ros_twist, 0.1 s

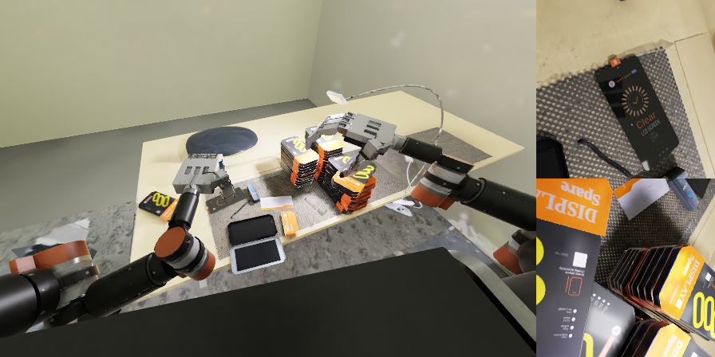R 530 -315 238, 11 12 -99, -96 -24 -13, 120, tips -102 -40 148, -150 -182 138, -121 -200 135, -92 -217 134. L 553 76 151, 2 1 -100, 93 38 2, 112, tips -103 46 145, -138 176 141, -110 194 139, -78 205 138. Base. Head -11 49. Camera 125 -14 648, 67 -12 -74, -18 -98 0

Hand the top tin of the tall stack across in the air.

right_twist: {linear: {x: -0.036, y: -0.253, z: -0.004}, angular: {x: -0.27, y: 0.25, z: -0.01}}
right_gripper: {position: 0.121}
right_thumb: {thumb_x: 0.000, thumb_y: 0.000, thumb_z: 0.000}
right_index: {index_x: 0.000, index_y: 0.000, index_z: 0.000}
right_middle: {middle_x: 0.000, middle_y: 0.000, middle_z: 0.000}
right_ring: {ring_x: 0.000, ring_y: 0.000, ring_z: 0.000}
left_twist: {linear: {x: 0.000, y: 0.000, z: 0.000}, angular: {x: 0.00, y: 0.00, z: 0.00}}
left_gripper: {position: 0.117}
left_thumb: {thumb_x: 0.000, thumb_y: 0.000, thumb_z: 0.000}
left_index: {index_x: 0.000, index_y: 0.000, index_z: 0.000}
left_middle: {middle_x: 0.000, middle_y: 0.000, middle_z: 0.000}
left_ring: {ring_x: 0.000, ring_y: 0.000, ring_z: 0.000}
cmd_vel: {linear: {x: 0.000, y: 0.000}, angular: {z: 0.00}}
head: {pan: 0.00, tilt: 0.00}
